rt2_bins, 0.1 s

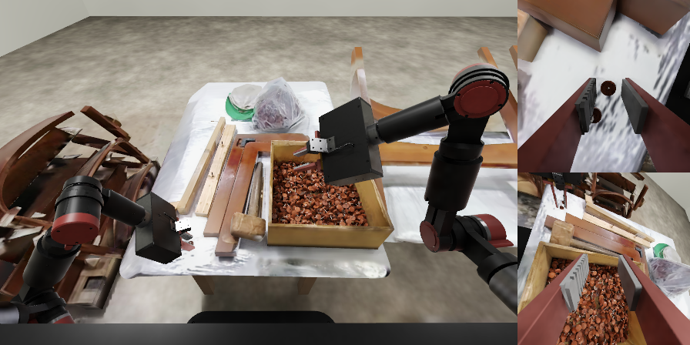R 464 -91 232, 33 64 -69, 90 -1 43, 30. L 376 192 18, 13 -35 -93, -94 -35 0, 25. Base. Head 0 47. Camera 104 -1 580, 68 1 -73, 0 -100 -1

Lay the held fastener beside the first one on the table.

0 128 128 128 128 128 128 146 128 128 128 128 128 128 137 128 128 128 128 128
